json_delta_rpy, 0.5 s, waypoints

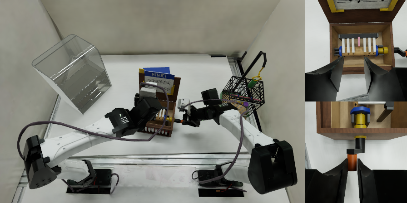R 249 -144 107, 13 73 -67, 98 -18 -2, 16. L 266 30 223, 81 -18 -57, -21 -98 2, 37. Camera -80 2 882, 50 1 -87, 1 -100 -1

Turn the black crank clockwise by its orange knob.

{"right": {"position": {"x": 2.0, "y": 0.0, "z": 3.0}, "rotation": {"roll": -0.1, "pitch": -1.0, "yaw": 0.5}, "grip": 0.00}, "left": {"position": {"x": -11.1, "y": -10.8, "z": -0.9}, "rotation": {"roll": 0.2, "pitch": 0.3, "yaw": 2.3}}}
